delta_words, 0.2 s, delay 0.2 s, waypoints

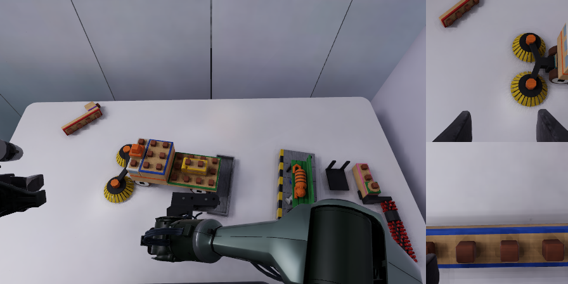R -69 659 155, -1 98 20, 100 1 -1, 90. L -331 427 202, 4 72 70, 100 -1 -4, 46. Camera 704, 0 83 55, 100 0 0

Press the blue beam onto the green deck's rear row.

R right 4 down 10 away 6 tipaway 1 tipright 1 open 1 L left 1 down 1 tipaway 0 open 1
